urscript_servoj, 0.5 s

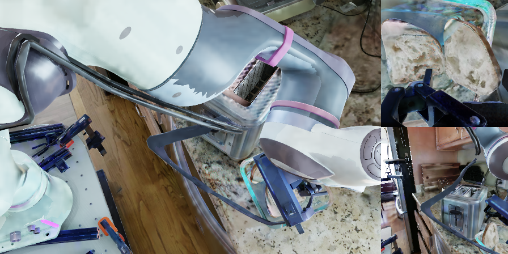R joints -7 19 -20 -117 30 122 -48, 518 -184 77, -1 35 -94, -2 94 35, 88. Camera 222 -351 846, 18 38 -91, 90 -43 0
servoj([-0.1217, 0.3231, -0.3562, -2.0347, 0.5207, 2.1257, -0.8358])
rq_move(0)

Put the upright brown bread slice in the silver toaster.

servoj([-0.1472, 0.3299, -0.3661, -1.9897, 0.4964, 2.0836, -0.8391])
rq_move(127)
